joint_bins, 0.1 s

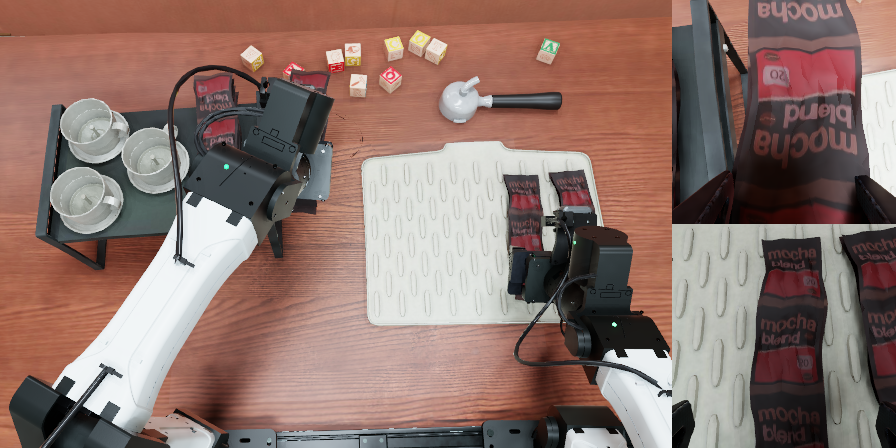R joints -1 56 23 -17 -1 1, 265 -257 89, 64 -1 -77, -5 -100 -2, 86. L joints -28 89 84 -53 -13 -17, 362 99 243, 56 -5 -83, -12 -99 -2, 54. Camera 25 36 895, 35 2 -94, -3 -100 -3

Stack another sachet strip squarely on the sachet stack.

128 129 127 130 128 128 219 131 128 128 127 127 127 32
